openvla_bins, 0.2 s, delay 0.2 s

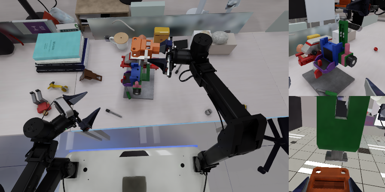R 20 -158 575, -100 -6 5, -8 94 -34, 46. L -206 22 578, 74 -62 27, 67 69 -27, 86. Camera 793, 1 -39 -92

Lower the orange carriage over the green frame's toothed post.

127 130 132 127 128 128 0 128 128 128 128 128 128 251
